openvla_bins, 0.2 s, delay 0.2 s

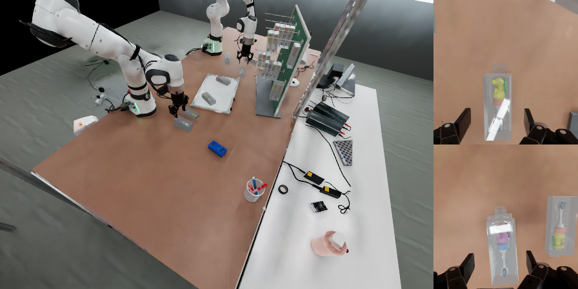R -230 -194 1079, -6 60 80, 55 -65 53, 72. L 243 -736 1560, -6 60 80, 99 11 -1, 72. Camera 876, 6 -60 -80

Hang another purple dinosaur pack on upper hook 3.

128 128 128 128 128 128 205 128 128 128 128 128 128 206
